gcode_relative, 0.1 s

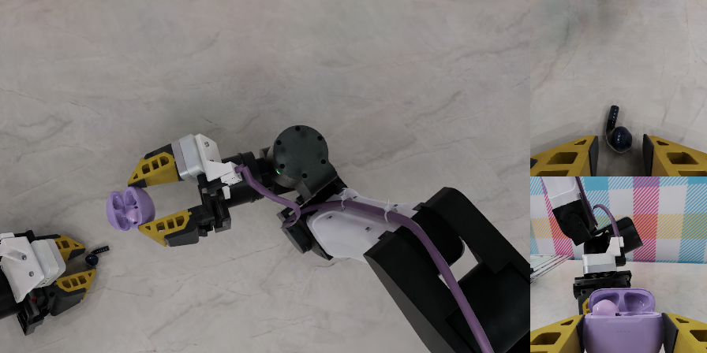R 356 116 116, -19 98 7, 98 20 -2, 49. L 316 214 12, 34 -80 -48, -91 -41 4, 29. Camera 180 -3 780, 28 -3 -96, -10 -100 0

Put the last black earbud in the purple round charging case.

T1 G91 G1 X0.0 Y0.0 Z0.0 A0.0 B0.0 C0.0 S7.5
T2 G91 G1 X0.0 Y0.0 Z0.0 A0.0 B0.0 C0.0 S28.7
